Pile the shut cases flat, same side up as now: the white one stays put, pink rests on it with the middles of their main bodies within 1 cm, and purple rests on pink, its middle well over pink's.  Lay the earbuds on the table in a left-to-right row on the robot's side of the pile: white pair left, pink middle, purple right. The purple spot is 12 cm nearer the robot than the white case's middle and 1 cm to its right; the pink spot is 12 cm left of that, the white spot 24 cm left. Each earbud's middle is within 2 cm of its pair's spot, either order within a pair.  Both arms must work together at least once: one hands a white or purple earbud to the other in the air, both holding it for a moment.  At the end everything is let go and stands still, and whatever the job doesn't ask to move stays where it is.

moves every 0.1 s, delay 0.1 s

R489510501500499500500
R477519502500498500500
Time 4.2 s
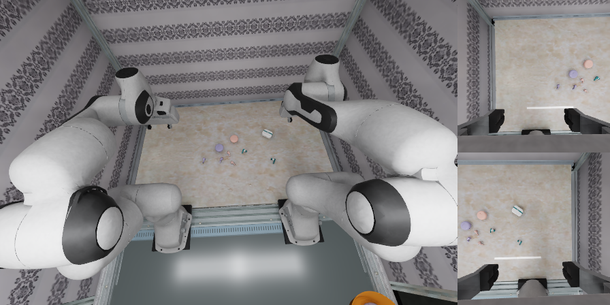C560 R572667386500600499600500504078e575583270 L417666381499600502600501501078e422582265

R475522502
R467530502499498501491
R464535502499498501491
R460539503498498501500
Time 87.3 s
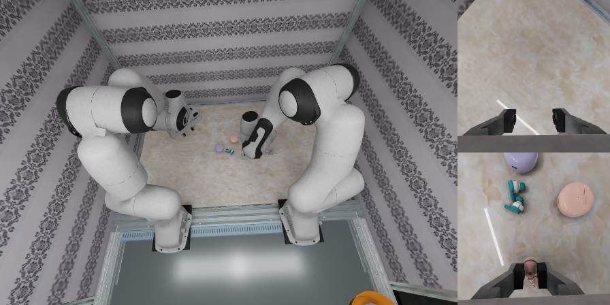C560 R517738392500600501522500597015e556591349 L435718411500600500574500568047e426583332

R504503497499497499500
R504505498
R503505501
R502504503
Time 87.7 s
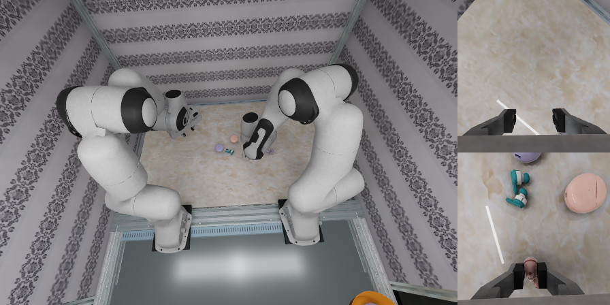C560 R518740391500600499520501598015e555593351 L435718411500600500574500568047e426583332

R501503503
R501503503
R501501503
R501500503
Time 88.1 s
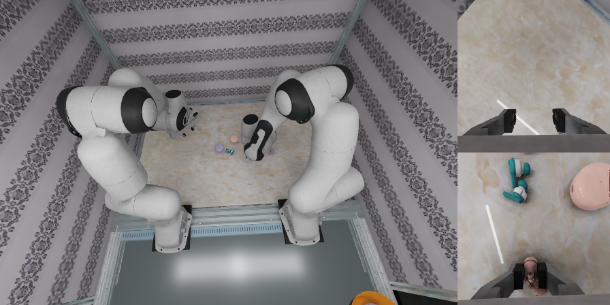C560 R518743391500600499519501598015e554594353 L435718411500600500574500568047e426583332

R501500503
R501498503
R501497503
R501497502
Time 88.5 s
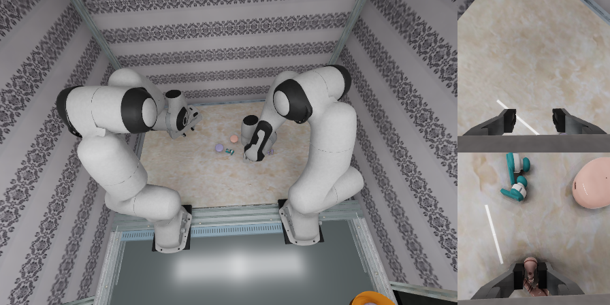C560 R518744391500600499519501598015e553595353 L435718411500600500574500568047e426583332

R501497502
R501497502
R501497502
R501497502
R501497502
R500497502
R500497501
R500497500
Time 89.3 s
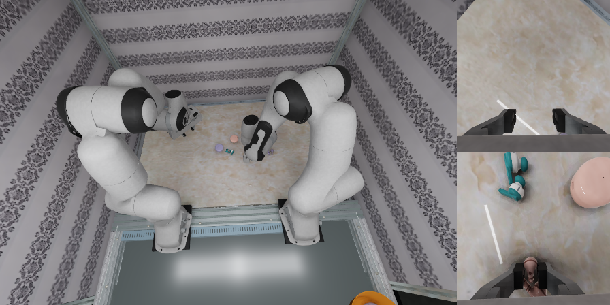C560 R519744391500600500519500598015e553595353 L435718411500600500574500568047e426583332

R500497500
R500497500
R500497500
R500497499
R500498499
R500498499
R500498499
R500498499500500500514
R500498499500500500513
R500498499500500500509
R501499498
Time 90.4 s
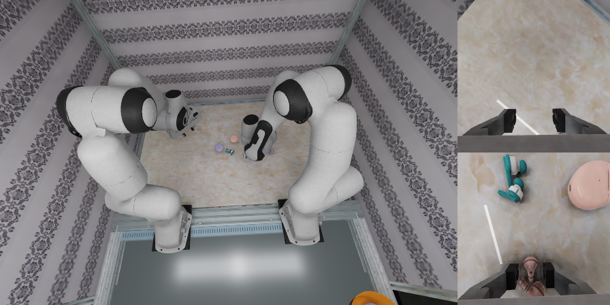C560 R518743392500600500519500598029e553595353 L435718411500600500574500568047e426583332

R501499498
R501500498
R501500497
R501500498
R503493495
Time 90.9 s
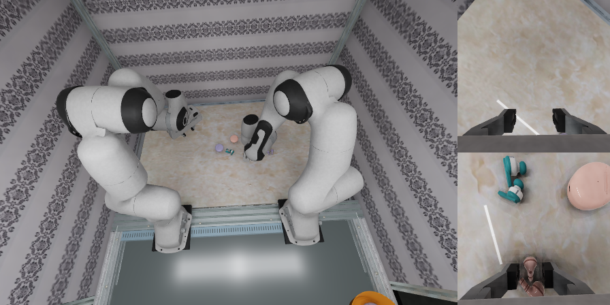C560 R518743392500600500519500598027e553595353 L435718411500600500574500568047e426583332

R504486493
R501476498
R498469504
R489475518500500501518
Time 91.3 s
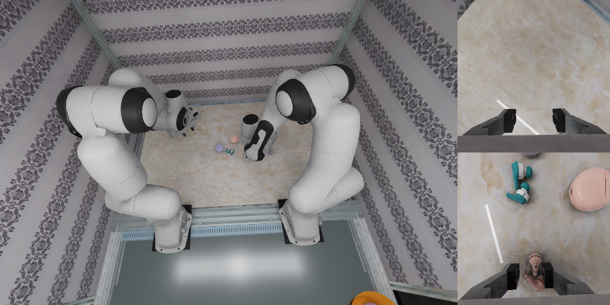C560 R518740390501600500519500598027e555593351 L435718411500600500574500568047e426583332

R482485529500501501518
R476496535500501501510
R470505541499501501513
R467511541498501502514
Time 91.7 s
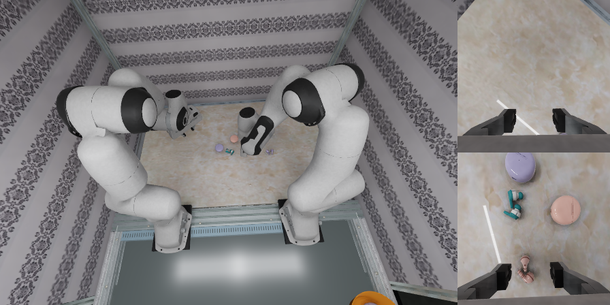C560 R514733397502600502518497598049e557590348 L435718411500600500574500568047e426583332

R466516538497501502510
R469518534496501502500
R476518525496501502500
R480517521497501503509
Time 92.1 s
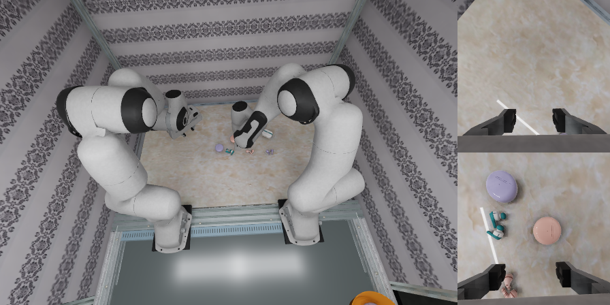C560 R507733406502600503518497598062e555593351 L435718411500600500574500568047e426583332

R482515518497501503509
R483513517497500502507
R484512516497500502500
R485511515497500502500
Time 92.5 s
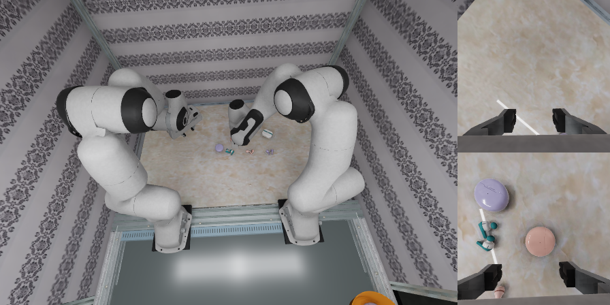C560 R504734410502600502519497598070e553596354 L435718411500600500574500568047e426583332

R485512514497501502500
R486512514497501502500
R486512513497501503500
R488512511497501503500
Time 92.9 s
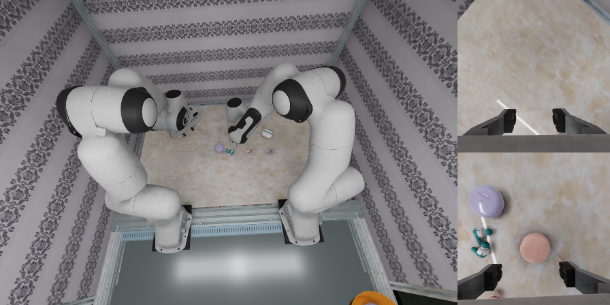C560 R501734412502600502518497598070e553597356 L435718411500600500574500568047e426583332

R490512509497501503500
R491511507497500502500
R492511506497500502500
R492510505498500502500
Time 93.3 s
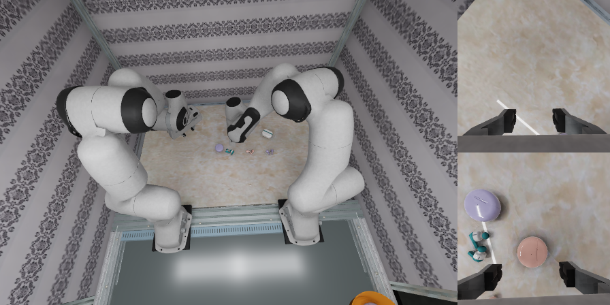C560 R500735413502600502519497598070e552598357 L435718411500600500574500568047e426583332

R493510505498501502500
R494510505498501502500
R496508504
R498505503
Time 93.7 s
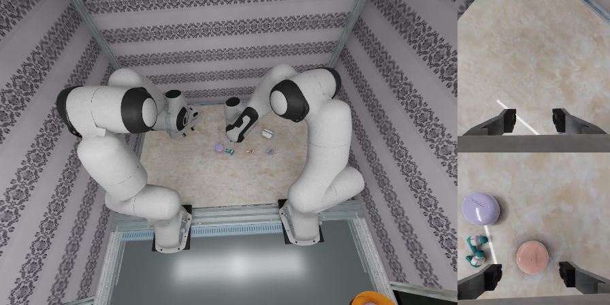C560 R499737414501600500519499598070e551600358 L435718411500600500574500568047e426583332

R500501502
R501498501
R502497500
R502497500
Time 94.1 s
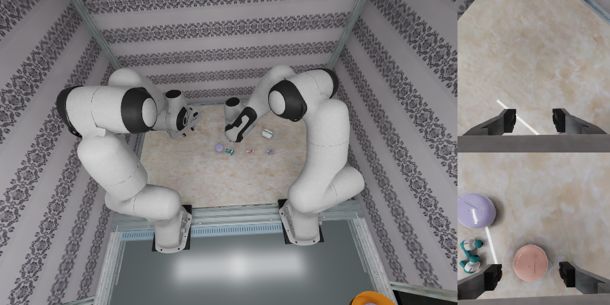C560 R498738415500600500519500598070e551601359 L435718411500600500574500568047e426583332

R502497499
R502497499
R502497499
R502497499
R502497499
R501497499
R501498498
R501499497
R501500497
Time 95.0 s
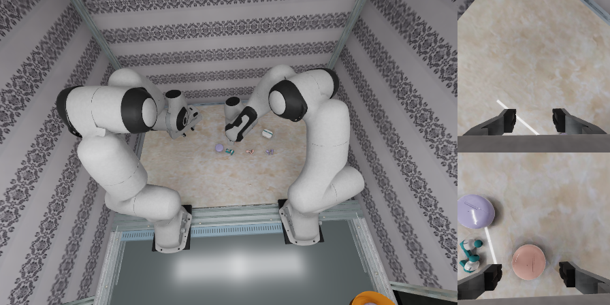C560 R498737415500600500519500598070e551601359 L435718411500600500574500568047e426583332

R501500497
R501500498
hold
hold
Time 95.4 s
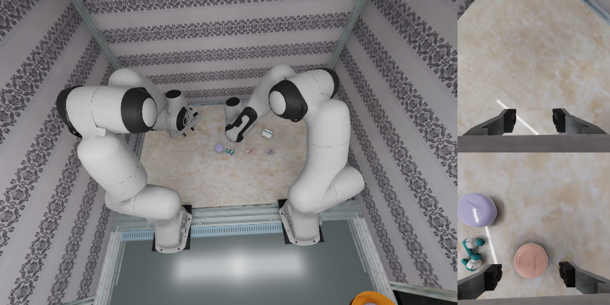C560 R498737415500600500519500598070e551601359 L435718411500600500574500568047e426583332

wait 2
R499506500
R499511500
R499514500
R498516500
R498518500
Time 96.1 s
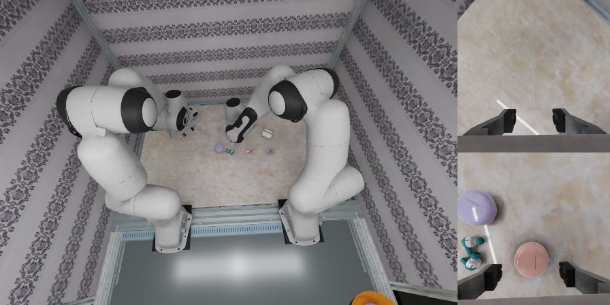C560 R499738414500600500519499598070e551601359 L435718411500600500574500568047e426583332

R498519501
R498520501
R497517502
R497515502
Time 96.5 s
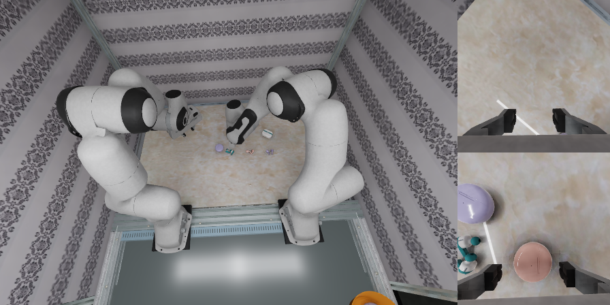C560 R499741414500600500519500598070e550602360 L435718411500600500574500568047e426583332

R497513502
R497511503
R497510503
R496509503500500500495
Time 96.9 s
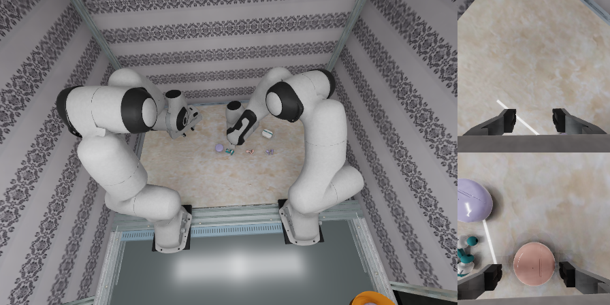C560 R500742413500600500519500598070e549603360 L435718411500600500574500568047e426583332

R496509503500500500495
R496508503500500500494
R497507504500500500494
R497504505501500500494
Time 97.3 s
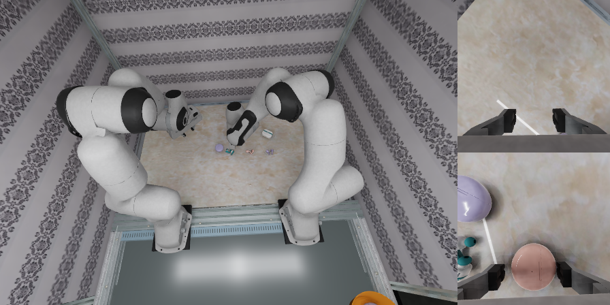C560 R499744413500600499519501598060e549604361 L435718411500600500574500568047e426583332

R498502504501500500494
R499498502500500500494
R500498501500500499494
R500497500500500499494
